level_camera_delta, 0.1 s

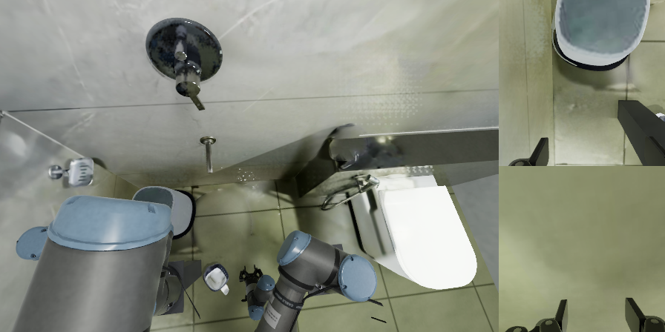R 87 1412 -141, -5 84 54, -100 0 -9, 56. L -468 855 -5, -1 100 -2, 99 1 11, 87. Camera 1457, 6 94 35, 100 -6 0

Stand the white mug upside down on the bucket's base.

R500500500500500500499 L499502497502501499501
